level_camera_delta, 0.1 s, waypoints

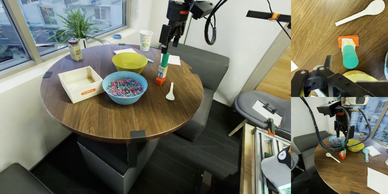R 119 225 553, 0 100 2, -59 2 -81, 88. Camera 394, 6 66 75, 100 -10 0

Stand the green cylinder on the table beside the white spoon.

R488501512497502500500
